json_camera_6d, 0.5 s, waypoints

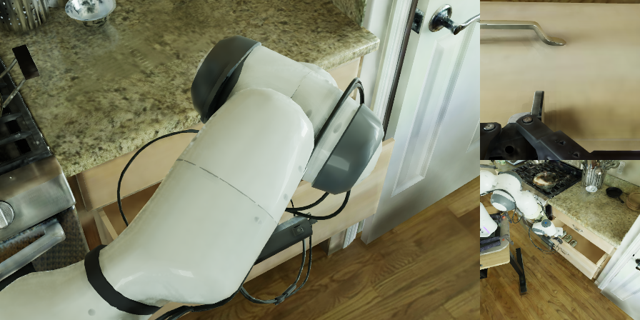R 2 154 1306, -15 44 89, -86 39 -34, 80. Camera 852, 0 -67 -74
{"arm": {"position": [0.002, 0.154, 1.306], "rotation": [0.494, 0.809, -0.317, -0.856, 0.389, -0.340], "gripper": 0.080}}

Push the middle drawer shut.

{"arm": {"position": [-0.042, 0.098, 1.364], "rotation": [0.455, 0.873, -0.177, -0.860, 0.380, -0.339], "gripper": 0.080}}
